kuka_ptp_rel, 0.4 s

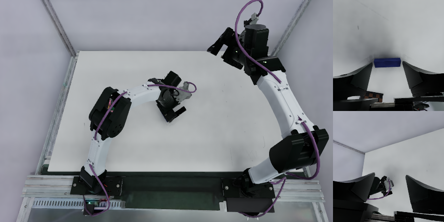R joints 12 89 91 -29 -6 34, 444 -175 327, 84 28 -46, 0 -85 -53, 92. L joints -38 123 89 -38 6 21, 347 27 22, 16 -28 -95, -86 -50 0, 91. Camera -157 15 945, 49 1 -87, 2 -100 -1

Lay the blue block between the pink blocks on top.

L: PTP_REL {A1 -0.06, A2 -0.01, A3 -0.23, A4 0.19, A5 -0.07, A6 -0.08}
L: GRIP(74.4)
